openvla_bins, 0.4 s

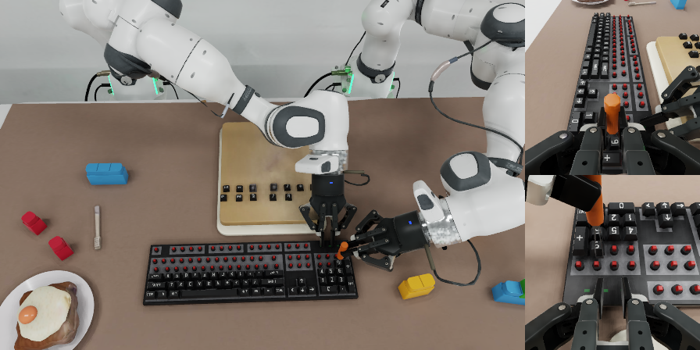R 153 156 935, 1 99 13, -100 2 -4, 22. L 179 158 843, -85 34 40, -4 -81 59, 14. Camera 876, 2 -59 -81

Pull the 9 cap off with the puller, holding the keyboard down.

128 128 128 128 128 128 64 128 128 128 128 128 128 0
